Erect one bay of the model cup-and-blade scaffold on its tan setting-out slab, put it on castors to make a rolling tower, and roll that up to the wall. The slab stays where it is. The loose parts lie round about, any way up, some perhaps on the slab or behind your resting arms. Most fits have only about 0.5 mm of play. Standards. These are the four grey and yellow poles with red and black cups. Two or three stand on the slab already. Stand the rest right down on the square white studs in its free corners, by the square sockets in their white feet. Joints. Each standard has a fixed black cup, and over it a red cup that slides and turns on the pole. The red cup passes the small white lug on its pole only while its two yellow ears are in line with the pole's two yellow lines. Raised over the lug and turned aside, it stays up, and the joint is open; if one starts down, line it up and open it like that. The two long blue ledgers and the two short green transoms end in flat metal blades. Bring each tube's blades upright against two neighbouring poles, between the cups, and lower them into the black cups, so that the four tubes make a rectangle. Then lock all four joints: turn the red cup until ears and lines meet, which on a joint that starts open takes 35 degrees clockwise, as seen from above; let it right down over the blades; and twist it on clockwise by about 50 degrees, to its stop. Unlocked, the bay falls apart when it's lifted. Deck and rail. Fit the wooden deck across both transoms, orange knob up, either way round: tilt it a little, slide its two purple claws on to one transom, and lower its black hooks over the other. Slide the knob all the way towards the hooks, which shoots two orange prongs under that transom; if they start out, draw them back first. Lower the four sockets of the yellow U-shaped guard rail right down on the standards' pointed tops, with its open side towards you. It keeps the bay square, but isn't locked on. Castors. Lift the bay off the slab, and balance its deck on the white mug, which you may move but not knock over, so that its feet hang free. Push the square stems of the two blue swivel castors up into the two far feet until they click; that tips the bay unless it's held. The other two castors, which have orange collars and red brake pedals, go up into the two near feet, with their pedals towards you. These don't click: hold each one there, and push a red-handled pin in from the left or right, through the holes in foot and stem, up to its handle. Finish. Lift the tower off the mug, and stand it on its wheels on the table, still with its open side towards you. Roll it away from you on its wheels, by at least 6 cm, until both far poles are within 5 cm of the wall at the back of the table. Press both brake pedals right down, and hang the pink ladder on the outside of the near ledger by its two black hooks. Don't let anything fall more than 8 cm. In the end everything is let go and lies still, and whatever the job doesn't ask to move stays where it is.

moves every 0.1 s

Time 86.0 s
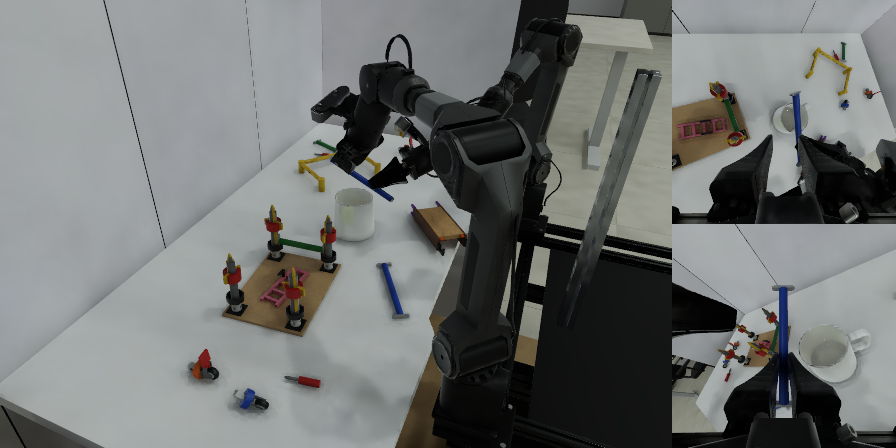C533 R517626476410541484511556582011 L508610470481586547561473574033

R492499488497505505490 L498494502
R493499490497504504490 L498494502
R494500492498504504490 L499495501
R495499492498503503490 L499497501
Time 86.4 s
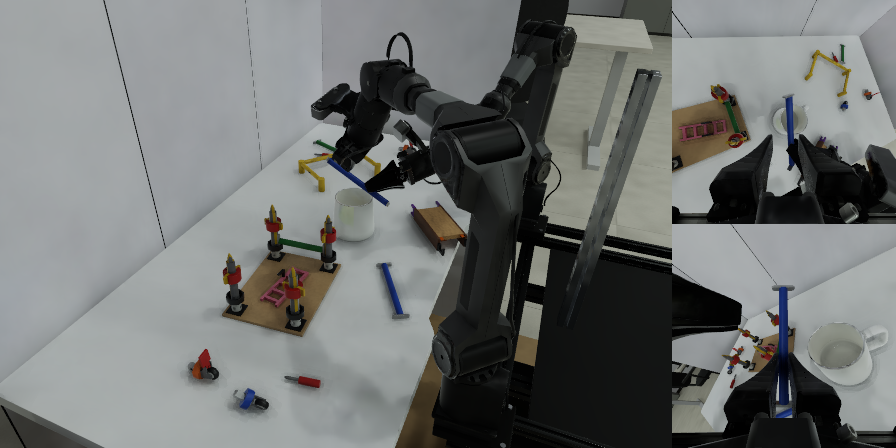C533 R515625473409538485512560579011 L508609470480586548562474574033

R495499492498503503490
R495500492498503503490
R496500495500503503490
R498500497501502502490
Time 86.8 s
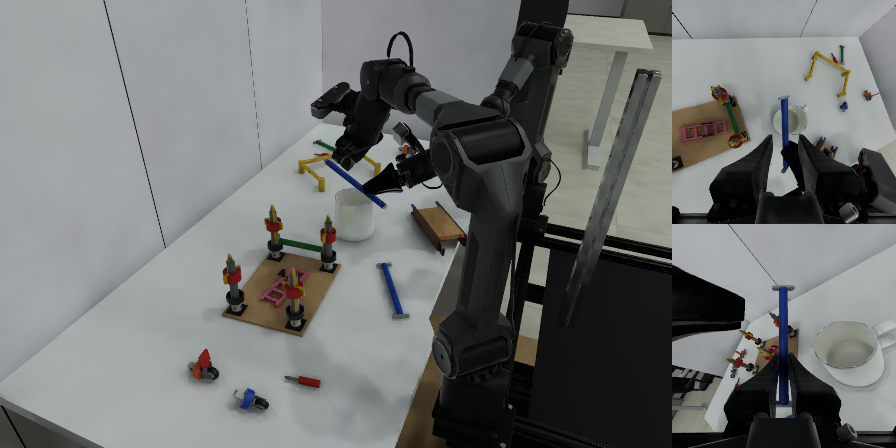C533 R514625471408536486513562578011 L508609470479585548562474574033

hold
hold
hold
hold
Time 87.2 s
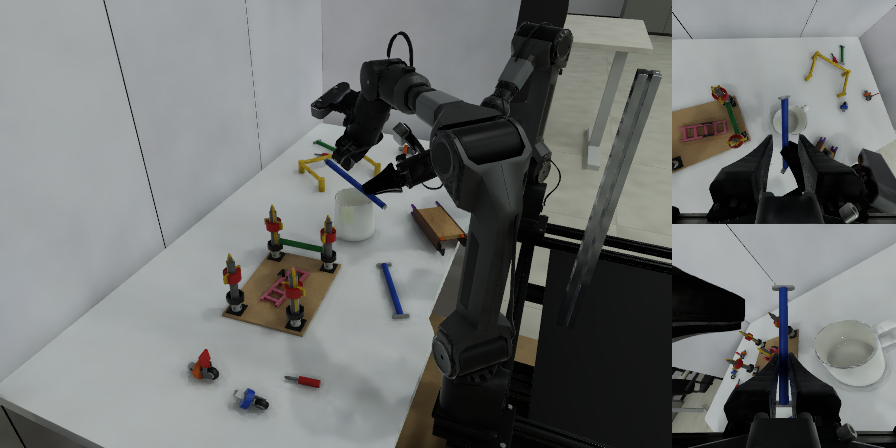C533 R514625470407536487513562577011 L508609470479585548562474574033

hold
hold
hold
hold
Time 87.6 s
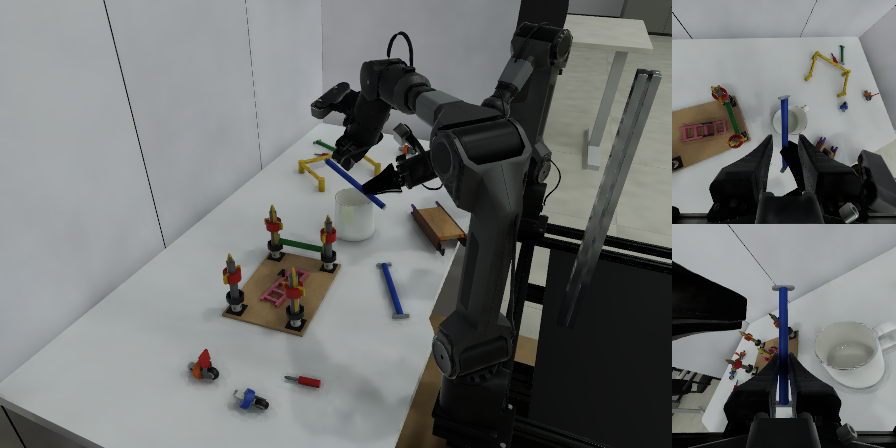C533 R514625470407535488513561578011 L508609470479585548562474574033

hold
L497510506
L495518511499499501500
L493522514
L494519511
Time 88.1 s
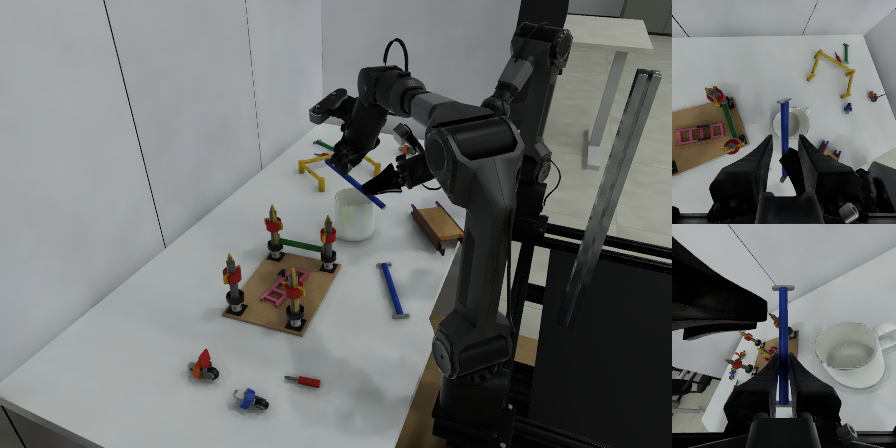C533 R514625470407535488513561578011 L506613473478586546561475575033

L495517509
L496515507
L496514506500499501500
L496511504
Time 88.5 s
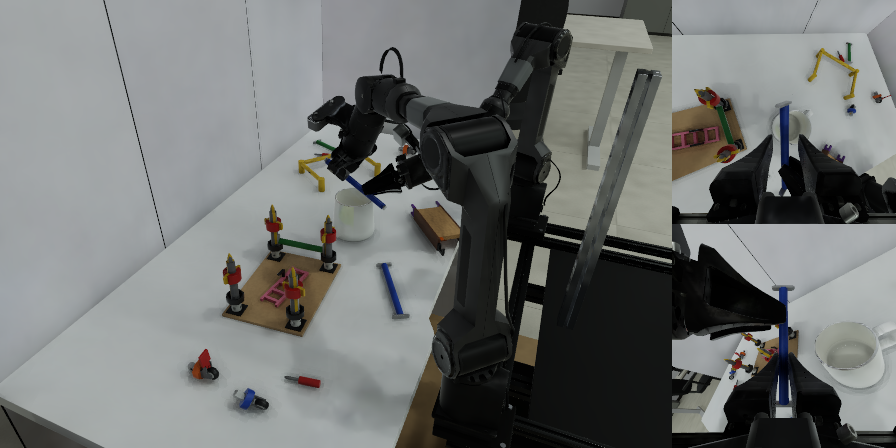C533 R514625470407535488513561578011 L505617476478586546561475575033

L496510504
L497510504
L498511504
L498511504
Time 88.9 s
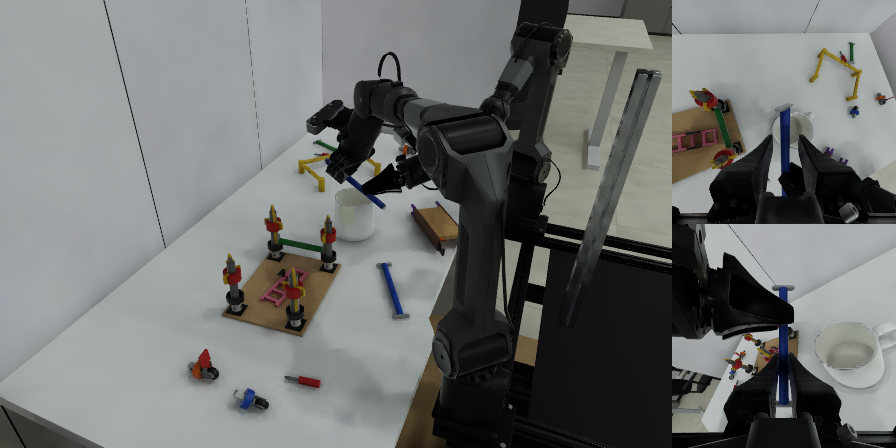C533 R514625470407535488513561578011 L504619477477586546561476575033

L498510503
L498507502
L499505501
L499504500
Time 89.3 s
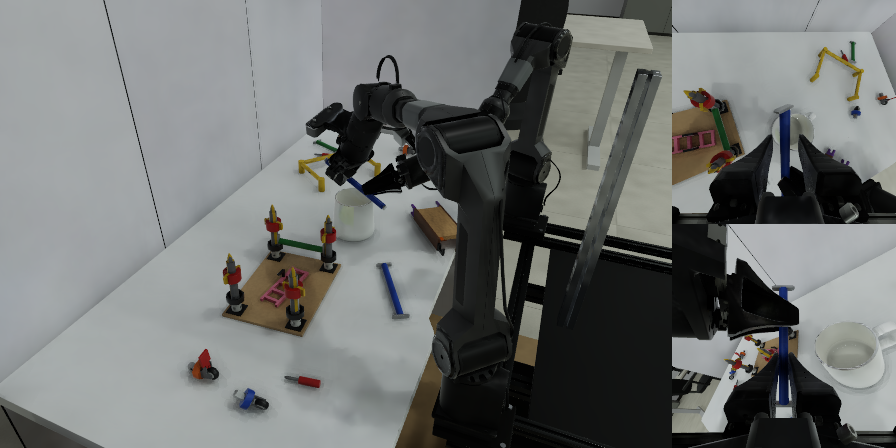C533 R514625470407535488513561578011 L504621478477586546561476575033

L499503500
L499503500500500500491
L499503500500500500491
L499503499500500500482
L499502499500500500484
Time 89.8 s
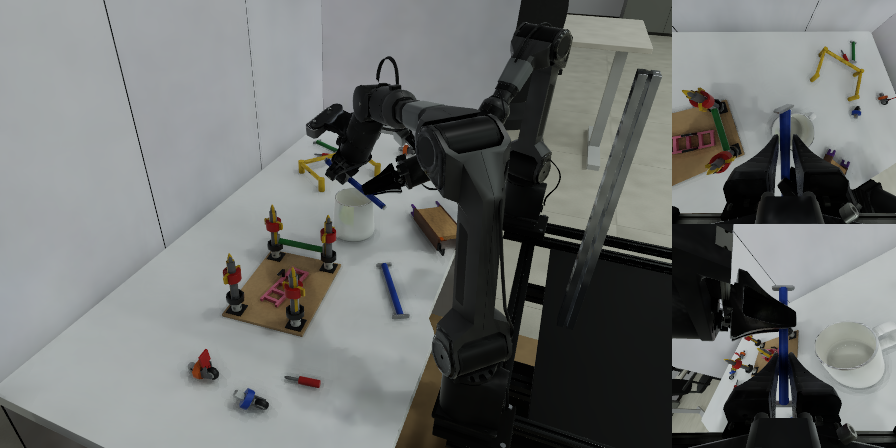C533 R514625470407535488513561578011 L504621478477586546561476575015

L499501499500500500488
L499500500500500500490
L499500500500500500495
L499500500500500500495
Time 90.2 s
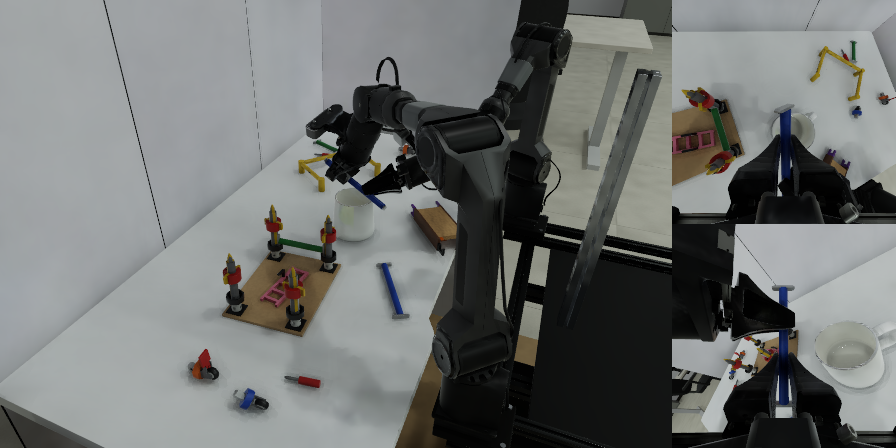C533 R514625470407535488513561578011 L504622478477586546561476575012

L500500500500500500495
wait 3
R500500500500500501522
R500500500500500501522
R510497502499500500515
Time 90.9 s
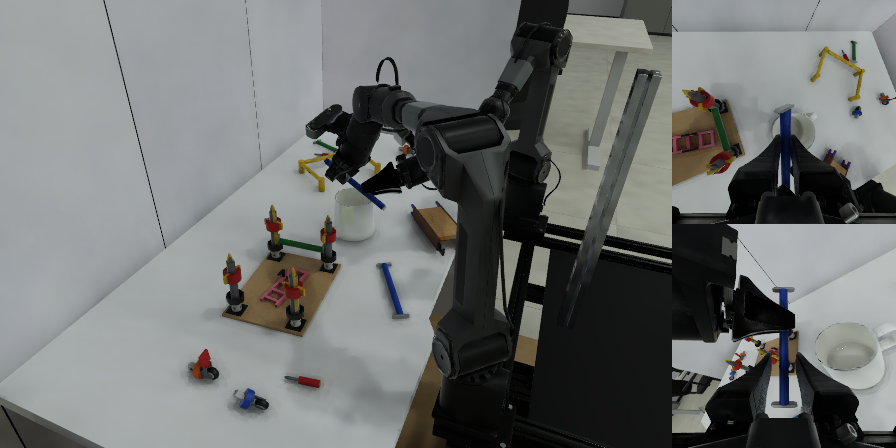C533 R514625470407534488513561578030 L504622478477586546561476576012

R519495502
R524494504
R517496505
R514497506
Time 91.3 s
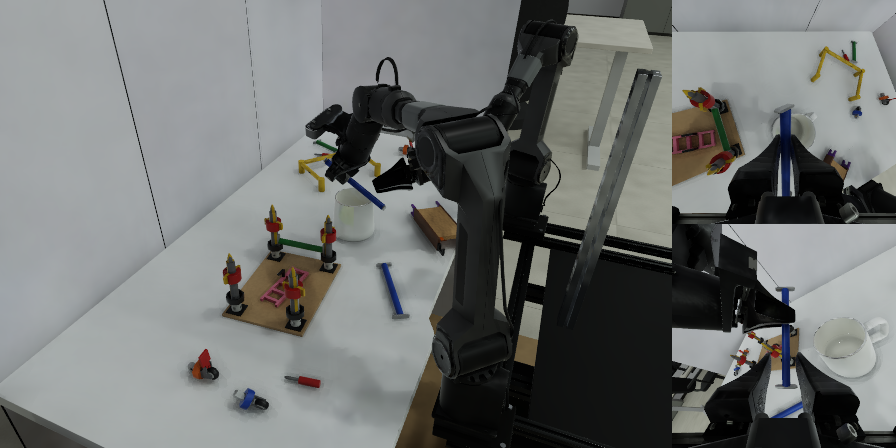C533 R520623470407534487512562577031 L504622478477586546561476576012

R514497505
R514497504
R512498505
R511498505
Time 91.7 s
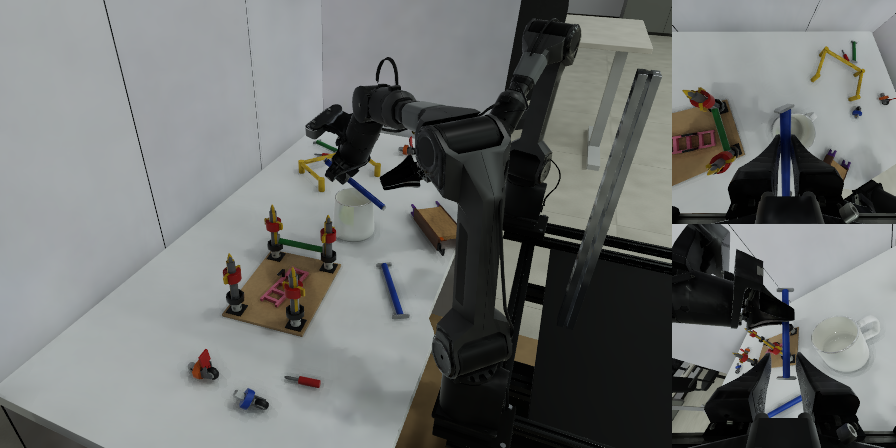C533 R523622471407534487512562577031 L504622478477586546561476576012

R511499505
R511498504
R510499504
R506500504
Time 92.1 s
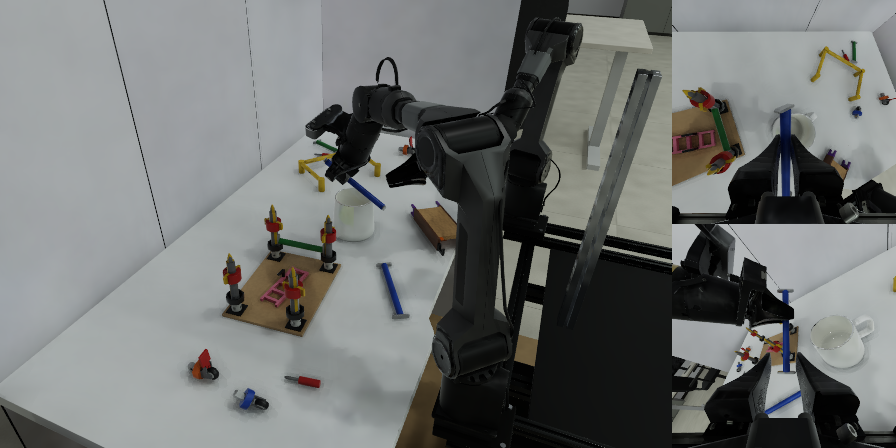C533 R526620471407534487512562577031 L504622478477586546561476576012

R504501504
R503502503
R502502503
R502502503
R502502503
R502501502
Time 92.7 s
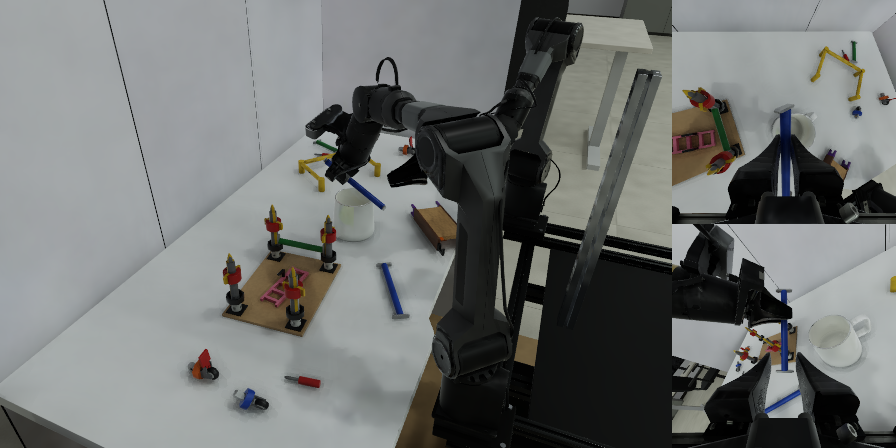C533 R526621472407534487512562578031 L504622478477586546561476576012

hold
hold
hold
hold
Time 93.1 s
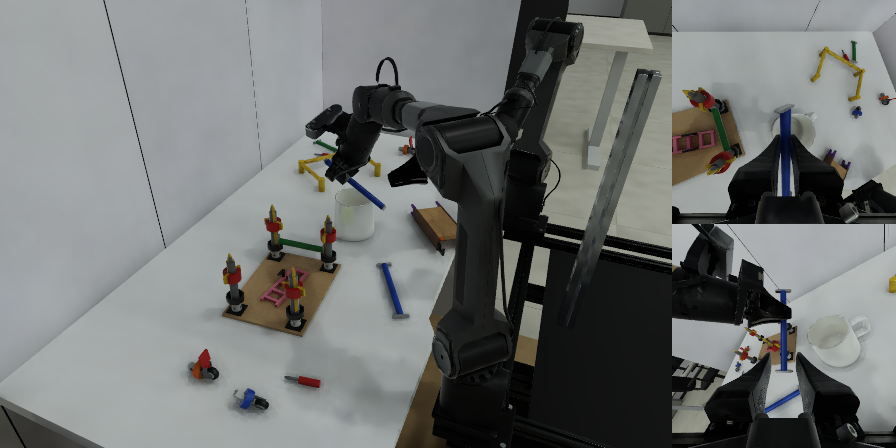C533 R527621472407534488512562578031 L504622478477586546561476576012

R504512497499498494540 L499500492496506503490
R509523494498496488540 L498500484492512507490
R513532491497494483540 L497501477489516510490
R515536489497493480534 L497499473488517511490
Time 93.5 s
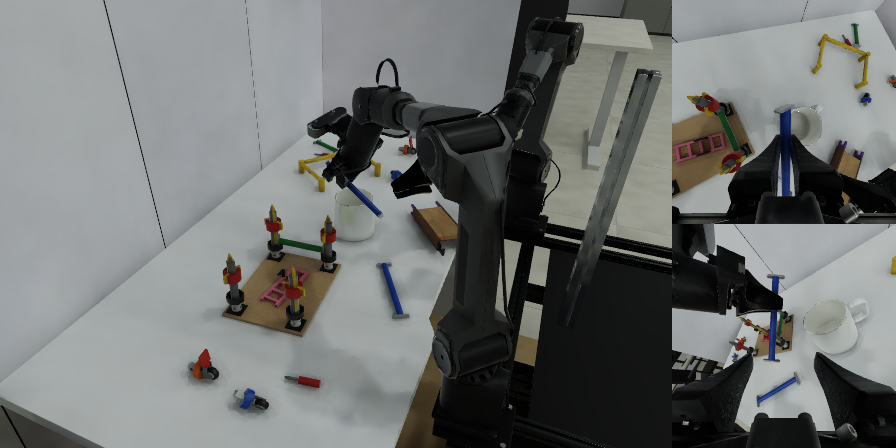C533 R530627470412545483516561577085 L504623474477588542572485568012

R514537490496493480521 L496497472487517512490
R514537490496493480507 L495496472487517512490
R515538490496493480500 L495497471487517512490
R515539489497493479500 L496497471487517511490
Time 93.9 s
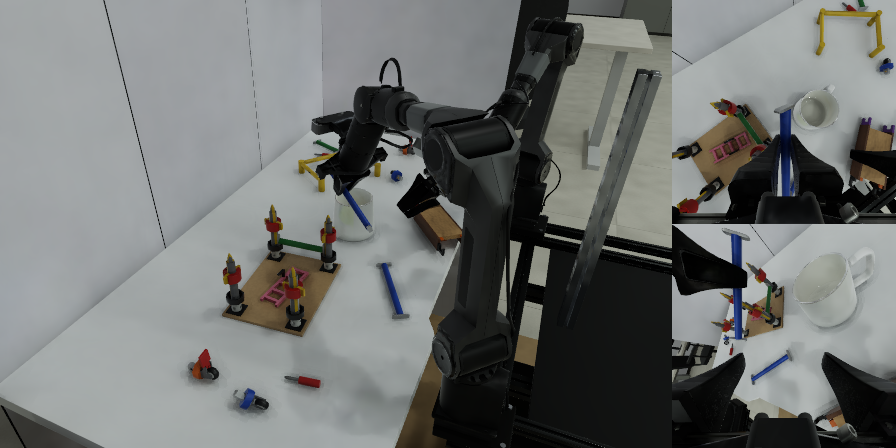C533 R534636467423559476522561576099 L503623467474590536583501556012

R511529493498495485500 L496497471487518511490
R506517496499497491500 L495497471487518511490
R502508498499499496500 L495498472488518512490
R501506499 L496499472488517512490
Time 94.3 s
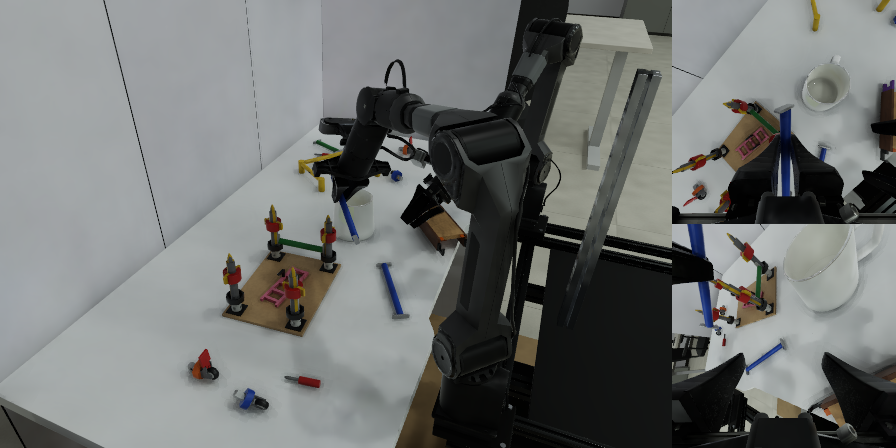C533 R536642466431566472526560576099 L502623458470591529592520533012

R500505499 L496500472487517512490
R500505499 L496502473487517511490
R500504499 L497506473487518511490
R500502499 L497510473487518511490
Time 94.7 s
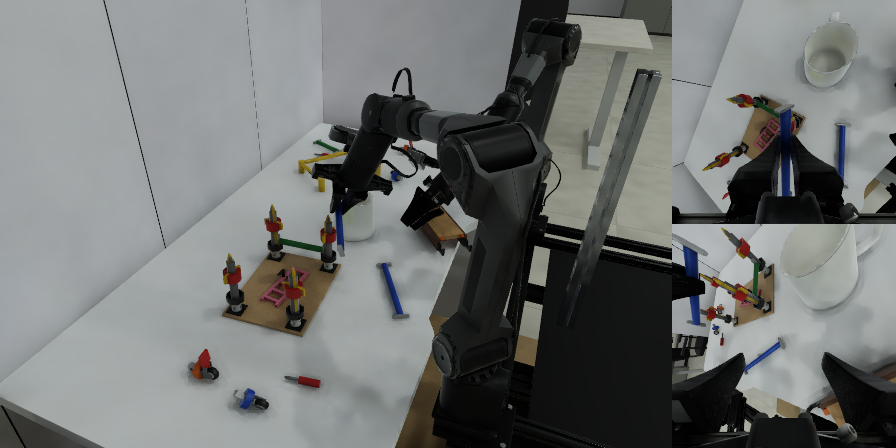C533 R537643466432568472527559576099 L501624451465591524594532514012

L496516474488518512490
L495521476489518512490
L495527478490517512490
L495529480491515511490
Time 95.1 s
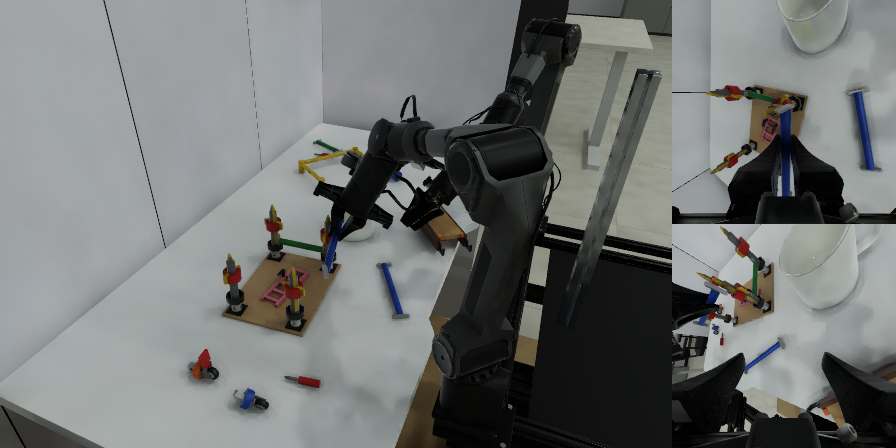C533 R537643466432568471528559576099 L500633442459590518590543489012

L495523485493512509490
L495519490496509506490
L495516494497506505490
L496515495498505504490
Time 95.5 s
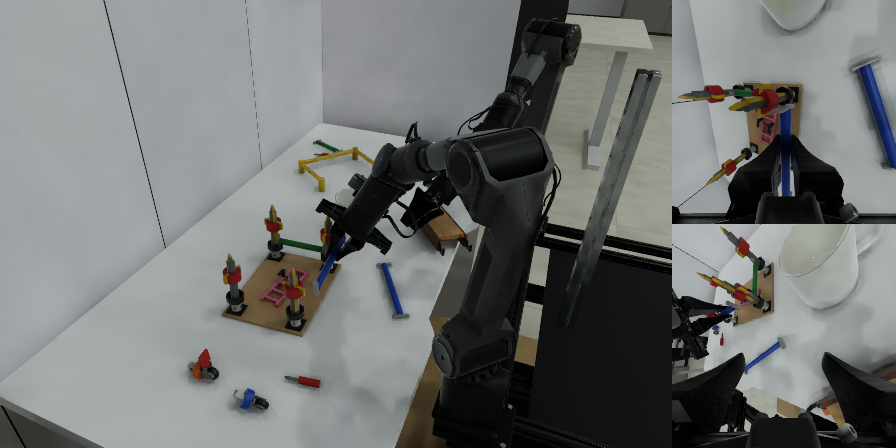C533 R537643466432568471528559576099 L499641438455588518584548475012

L496515496498503503490
L496514497
L496512498
L497510498
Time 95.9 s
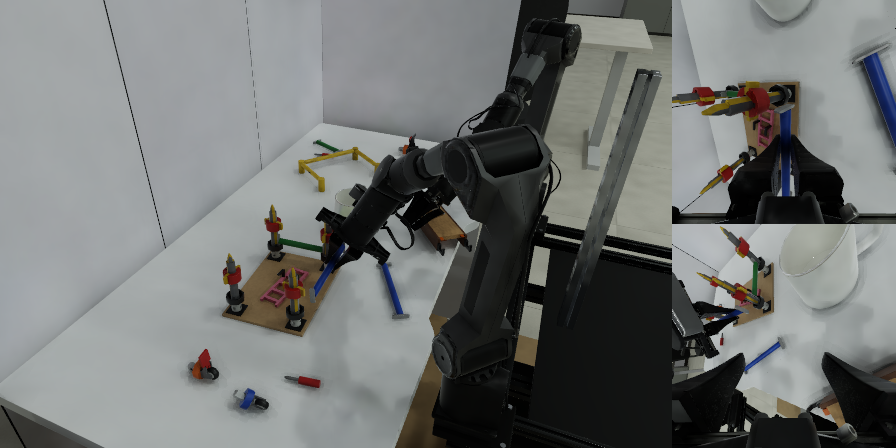C533 R537643466432568471528559576099 L499645437454587518582550471012

L497509499
L497509498
L497510498
L497507498
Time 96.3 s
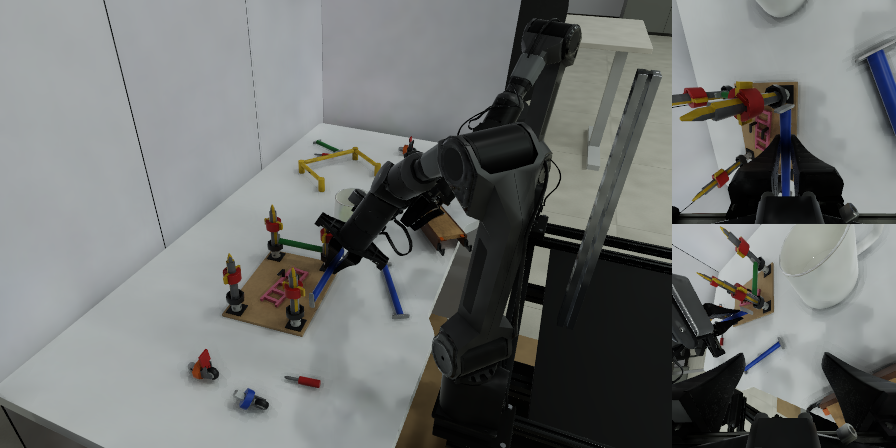C533 R537643466432568471528559576099 L498648438454587518582550471012

L498504498
L498501498
L498501498
L498501498
L498501498
L499501498
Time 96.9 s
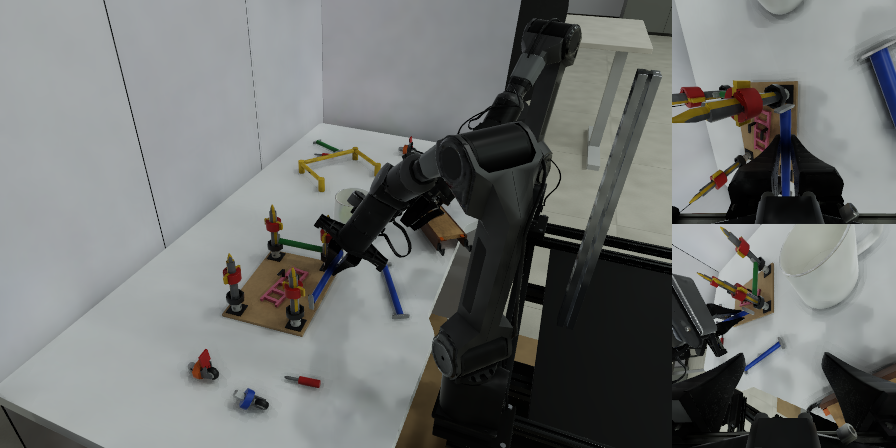C533 R537643466432568471528559576099 L498649437454587518582550471012

hold
hold
hold
hold
L496500500
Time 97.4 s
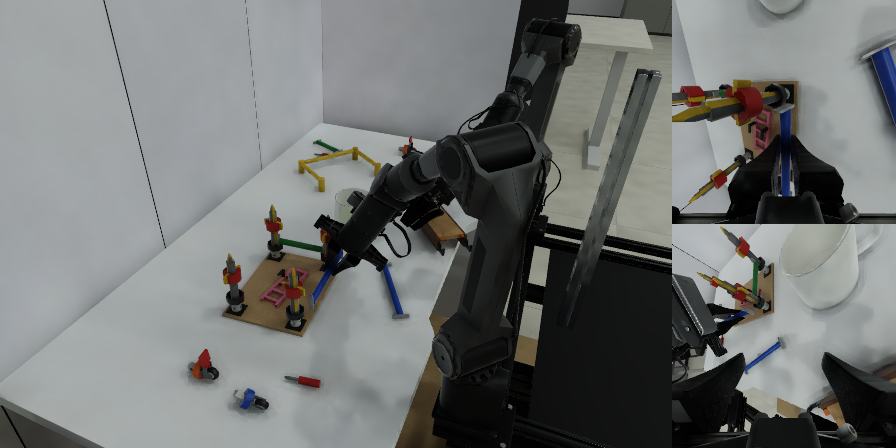C533 R537643466432568471528559576099 L498649437453587518582550472012

L493499501501500499490
L494499501
L494498505
L494497508
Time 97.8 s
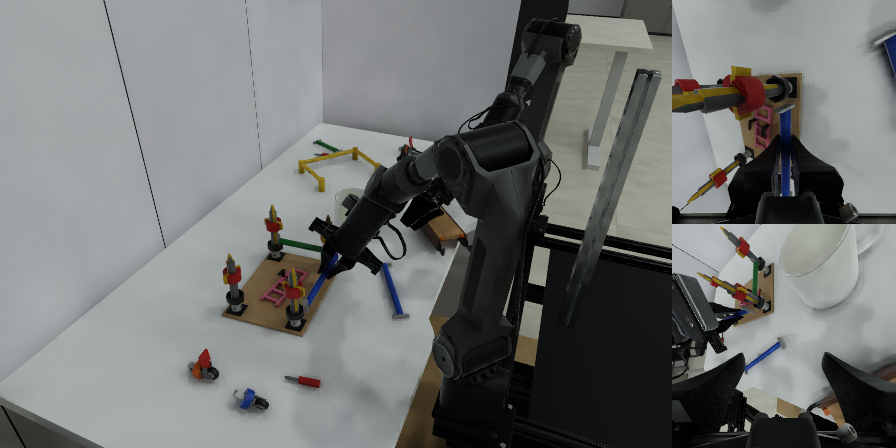C533 R537643466432568471528559576099 L495650436454587516582549471012

L492496509
L492495510503501500490
L495495509503502501490
L496495510503503501490
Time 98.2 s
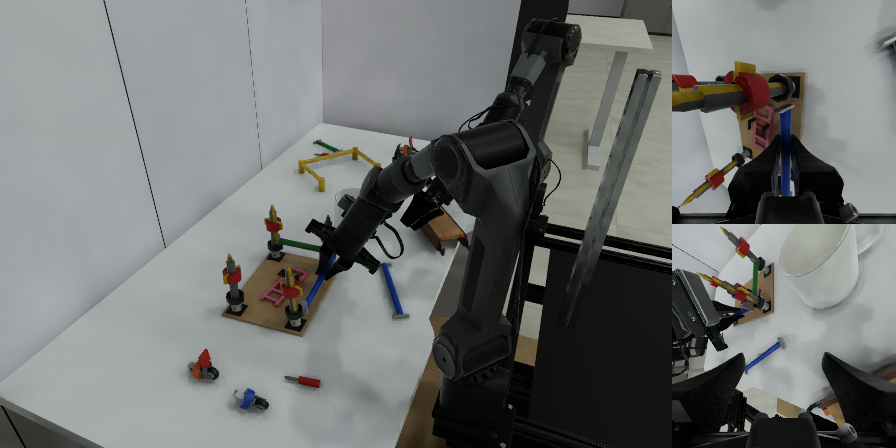C533 R537643466432568471528559576099 L494650436455588515584548474012

L497494510503503501490
L497494510503503501490
L497494510503503501490
L497494510503503501490
L497494509502503502490
L498495509502503502490
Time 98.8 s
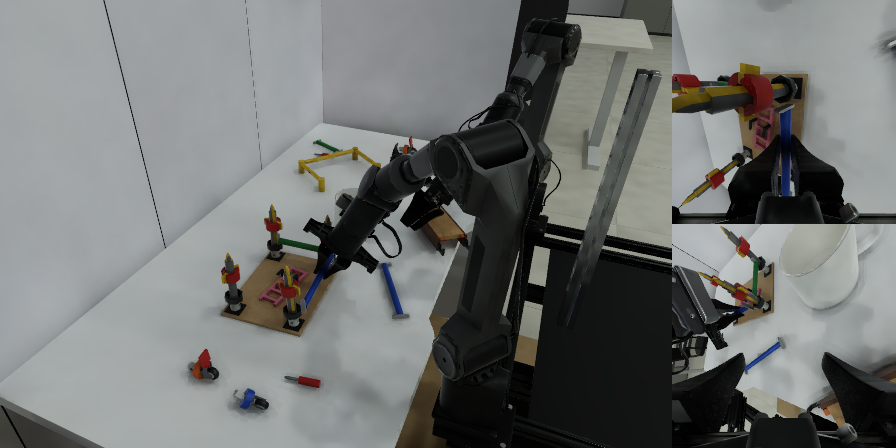C533 R537643466432568471528559576099 L494650437455588516584548474012

L499496507502503501490
L500498503
L500499502
hold
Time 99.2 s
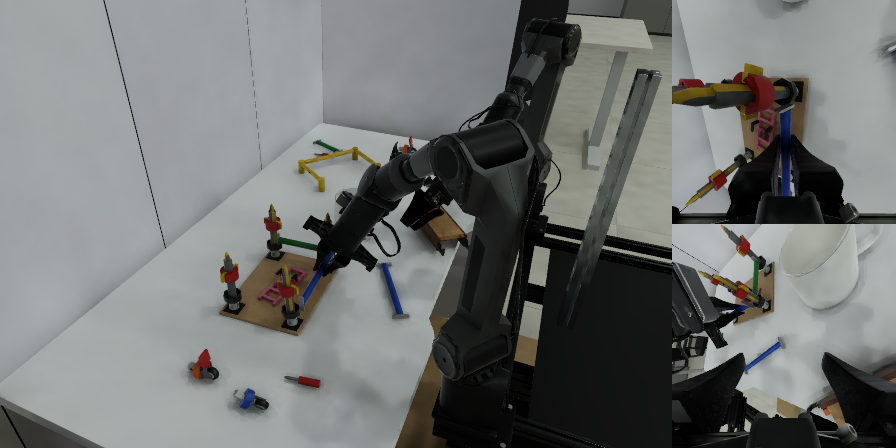C533 R537643466432568471528559576099 L493649438454587518583549473012

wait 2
L499498503500502501490
L497497505499503501490
L497497504
L497498503
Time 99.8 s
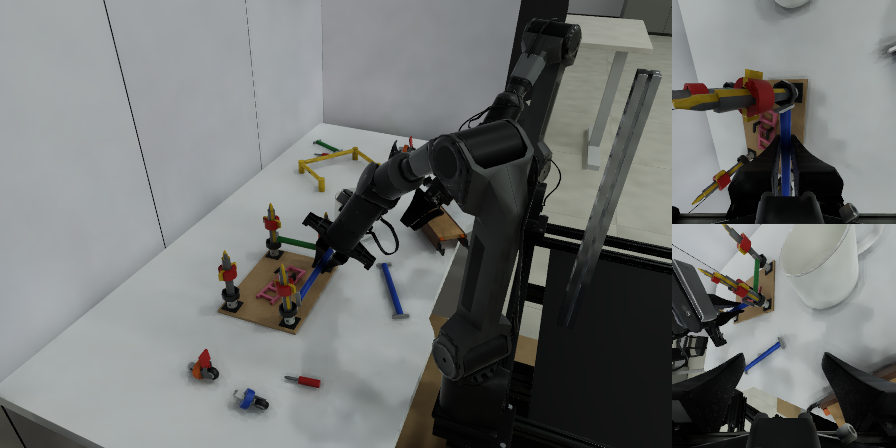C533 R537643466432568471528559576099 L493648440454586520581550469012

hold
L500504494499497498490
L501506491498495498490
L501506491498494498490
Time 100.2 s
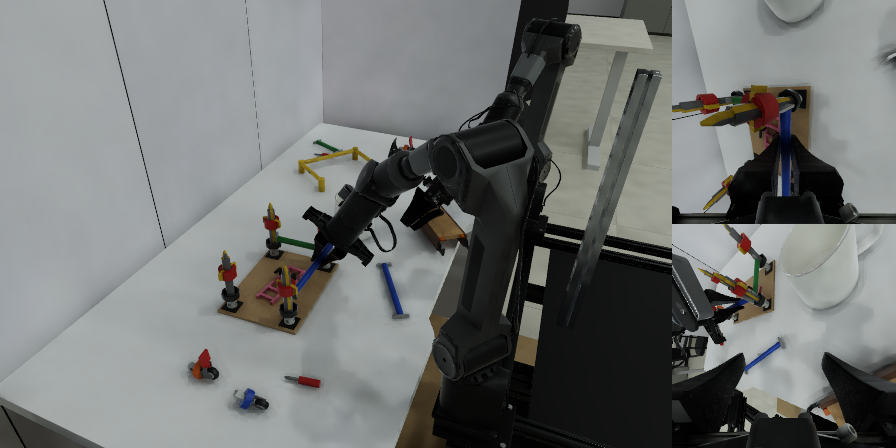C533 R537643466432568471528559576099 L492647441454586523579552467012

L501505491498494498490
L501505491498495498490
L501504493498497498490
L501503495
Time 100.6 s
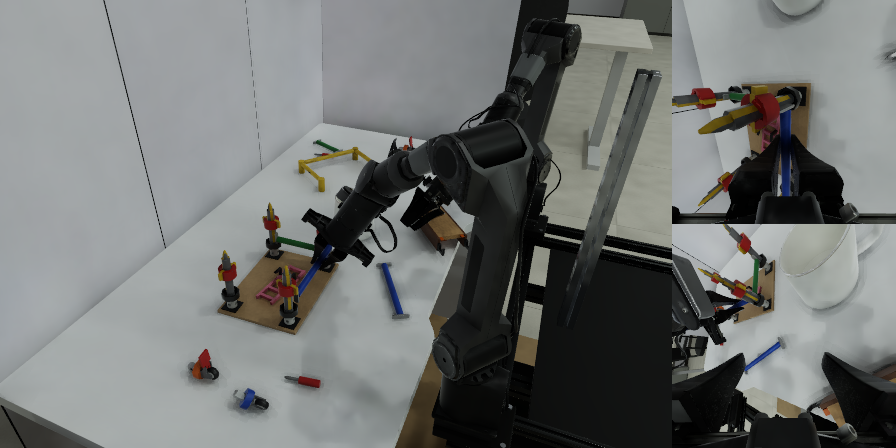C533 R537643466432568471528559576099 L492648440454586520581551469012

L501503496
L501502498
L501501499
hold
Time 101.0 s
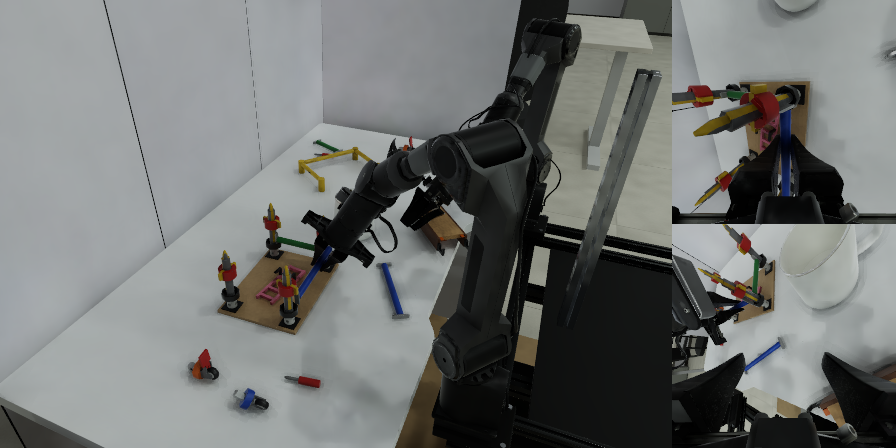C533 R537643466432568471528559576099 L492648440454587519581550470012

hold
hold
hold
hold
L499502500501501500490
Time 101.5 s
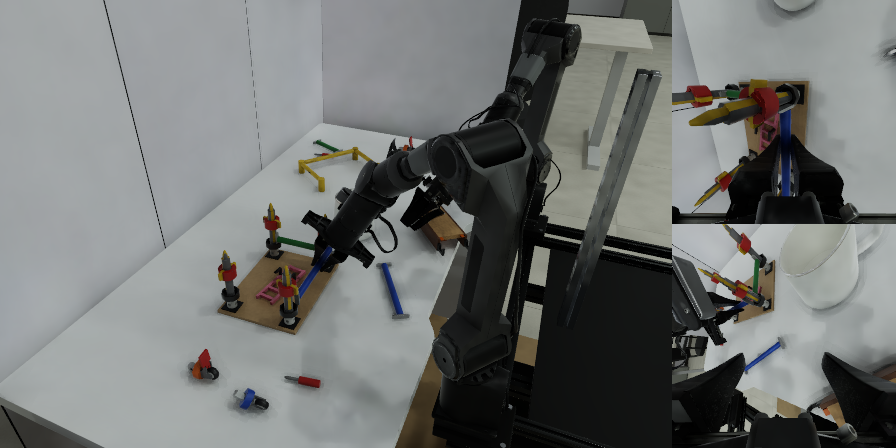C533 R537643466432568471528559576099 L492648439454587519581549469012

L498503500502502499490
L498502501
L499500503
L501500503
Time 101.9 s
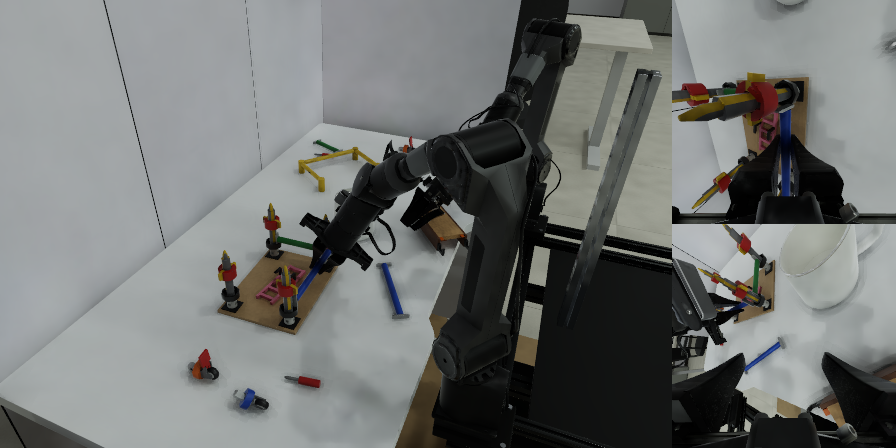C533 R537643466432568471528559576099 L492649439455587519581549468012

L500500503
L500500503
L500500503
L501500503
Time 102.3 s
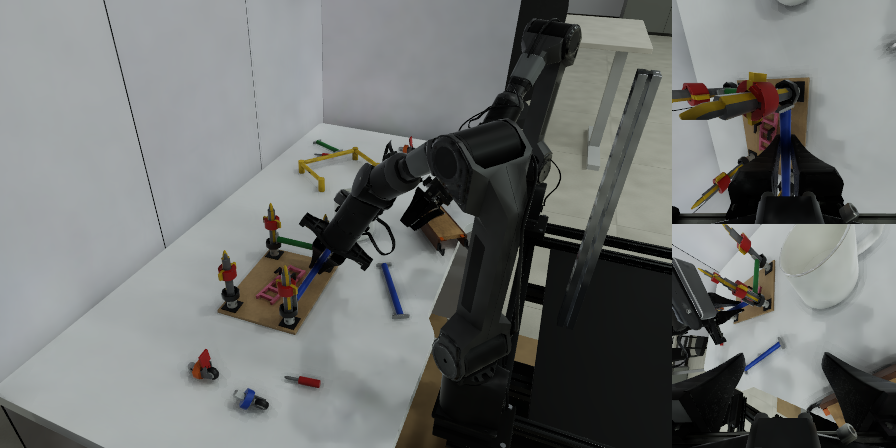C533 R537643466432568471528559576099 L492649439455587520581549468012

L501500503
L501500503
L501500502
hold
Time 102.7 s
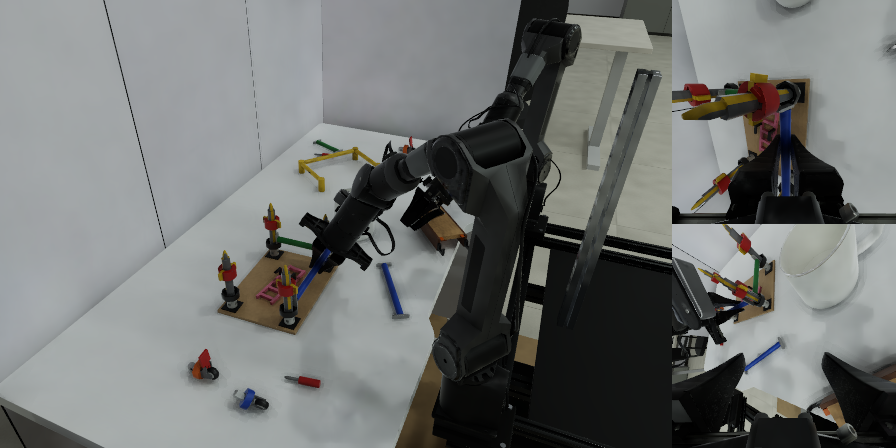C533 R537643466432568471528559576099 L491649439455587521581549469012

hold
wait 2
L501499501501500500490
L501499502502501501490
hold
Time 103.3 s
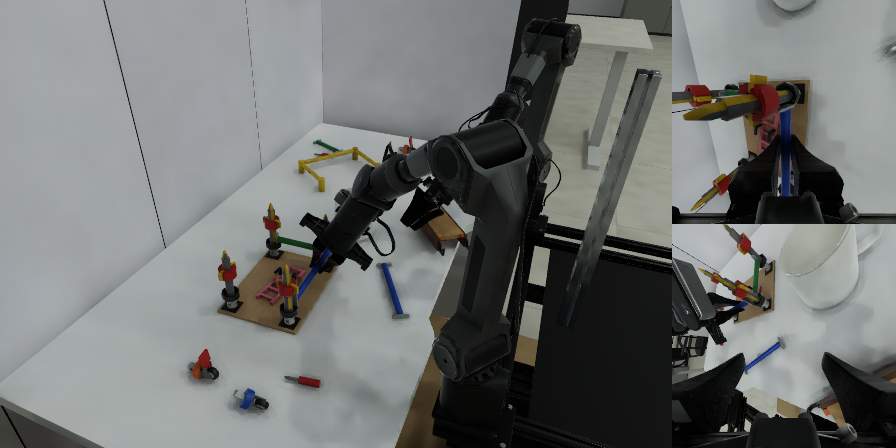C533 R537643466432568471528559576099 L492649439455587522581550469012

hold
hold
hold
hold
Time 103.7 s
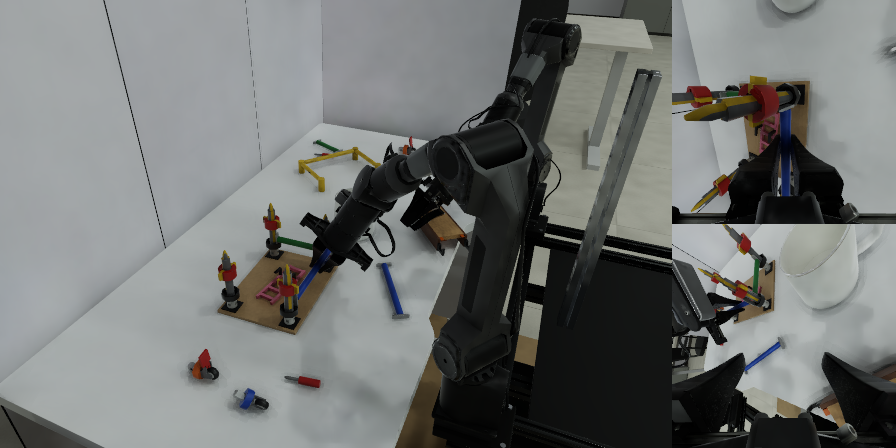C533 R537643466432568471528559576099 L492649439455586523581550469012

L496499502
L493498503501500500490
L492498504
L493498504
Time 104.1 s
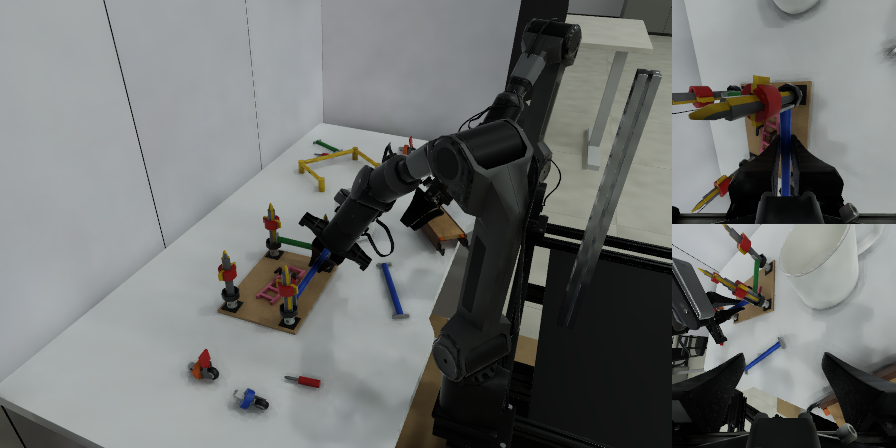C533 R537643466432568471528559576099 L491649440455586524581550469012

L495499504
L495502503
L495505503
L496505503
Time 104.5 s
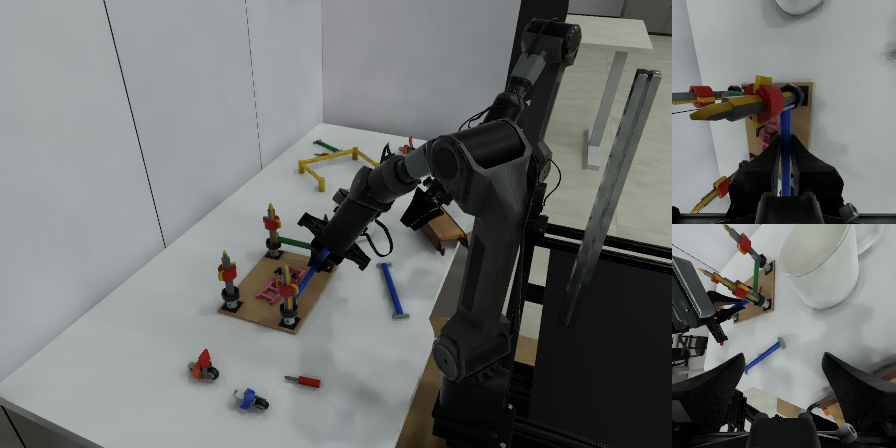C533 R537643466432568471528559576099 L491649440455586524581550470012

L497507502
L497510501
L498509500
L498506499
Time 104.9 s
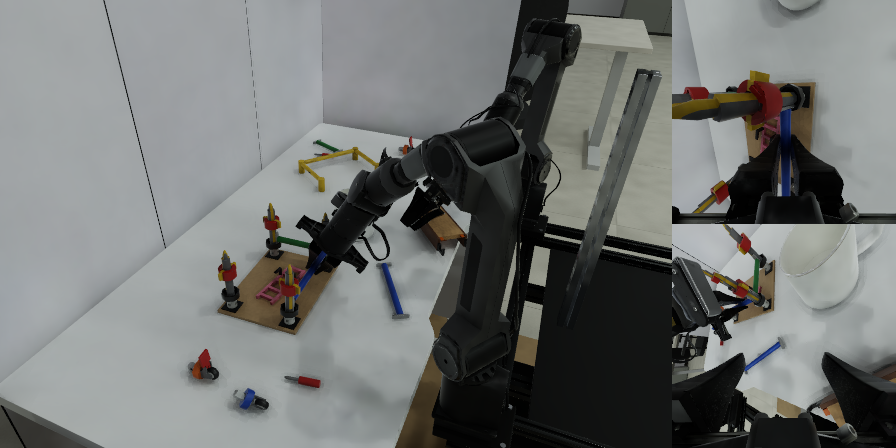C533 R537643466432568471528559576099 L490651441455586525580551470012

L499503499
L499503499
L500503499
L500503499
L500503499
L500503499
L500503499
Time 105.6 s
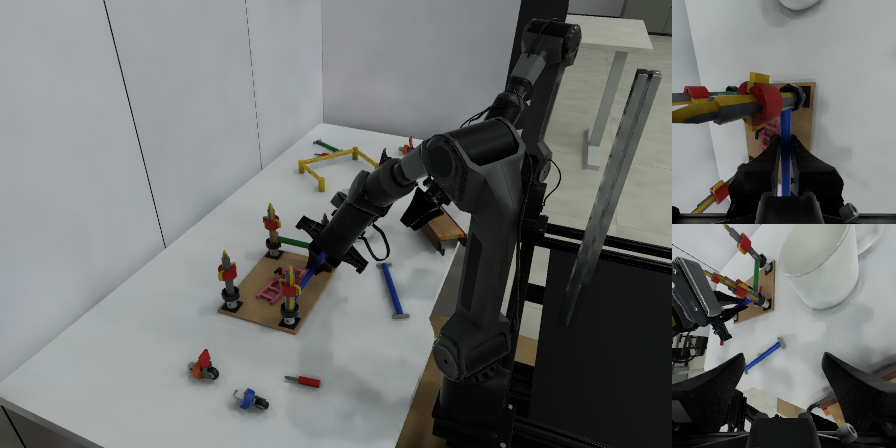C533 R537643466432568471528559576099 L490651441455586525581551470012

L500502499
L500502499
L500502499
L500502499
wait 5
L500502499499500500520
L500502500499500500520
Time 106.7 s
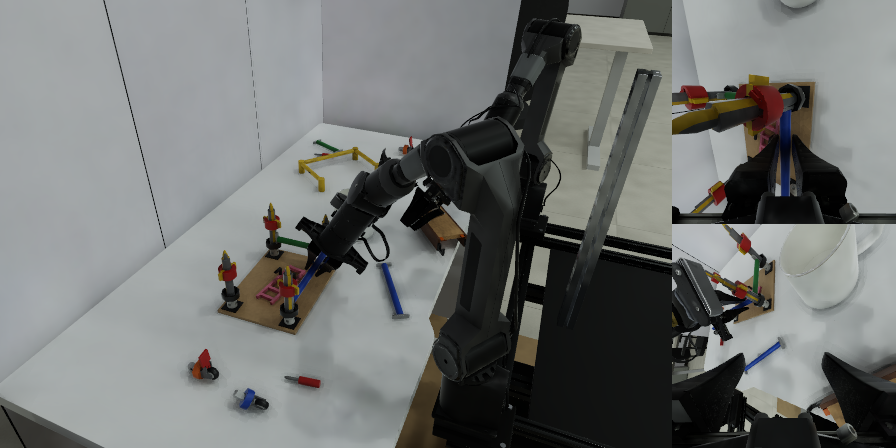C533 R537643466432568471527559576099 L490652440455586524581550470023

L500501500500500500515
L499495500
L499494501
L499494500
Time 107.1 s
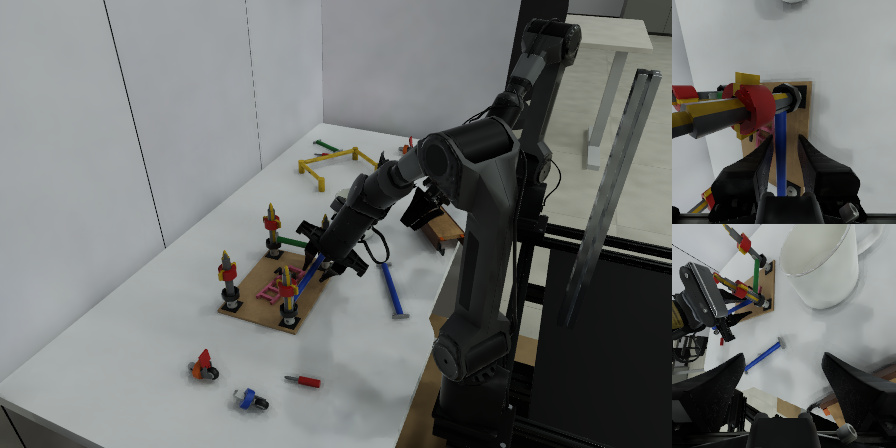C533 R537643466432568471527559576099 L490653440456587523582549470031

L499494500
L499496500
L499498500
R497496486493499497491 L505486497
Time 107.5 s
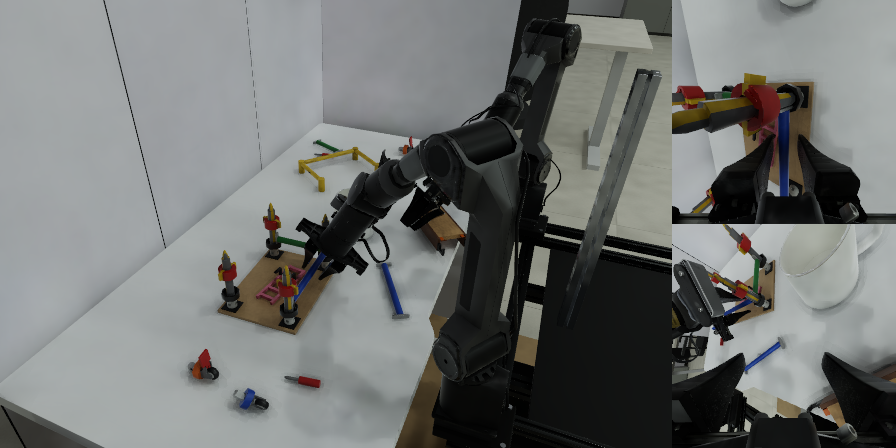C533 R536643465432568471528560575097 L490652441455586524581551470031

R494492471487498494491 L511473494
R495492472487498494482 L511476494
R496493472488498493482 L508473490
R496494472487499492482 L504467488
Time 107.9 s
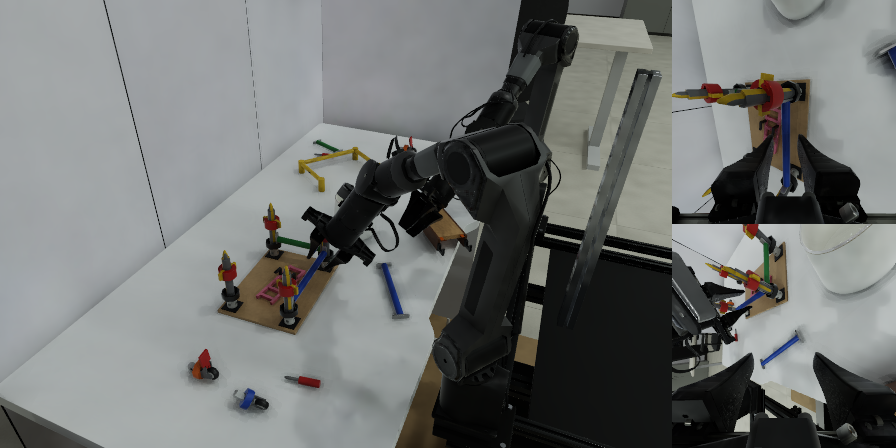C533 R534640456437567460530568567073 L493643438454586524580551470031

R497494473487499492482 L502464489
R498494474487500490482 L496467482
R498495475489499490482 L491470475
R498495475489498489482 L488470470
